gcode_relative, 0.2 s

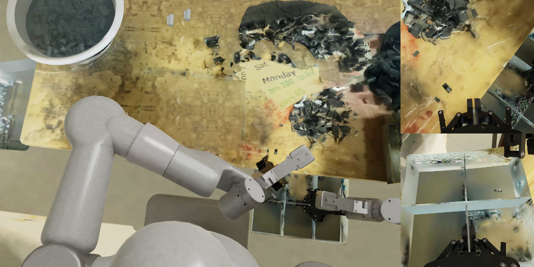R 194 -293 -58, 0 72 -69, 100 -1 0, 3. L 277 -204 11, 40 -45 -80, -75 -67 0, 3. Camera 151 -7 958, 21 2 -98, 11 -99 0

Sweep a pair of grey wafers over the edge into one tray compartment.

T1 G91 G1 X0.0 Y0.0 Z0.0 A0.0 B0.0 C0.0 S0.0
T2 G91 G1 X-1.6 Y1.6 Z-0.1 A0.0 B0.0 C0.0 S2.9
